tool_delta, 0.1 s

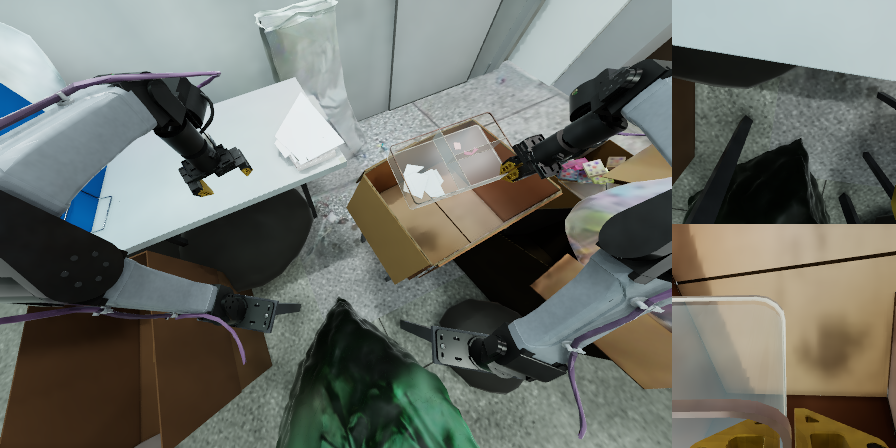R 434 439 323, -16 98 13, 31 18 -93, 2. L -318 403 309, -7 99 10, 83 1 56, 92. Camera 559, -6 92 40, 100 6 0

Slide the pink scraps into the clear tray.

R517504573484491487498 L500500500500500500501
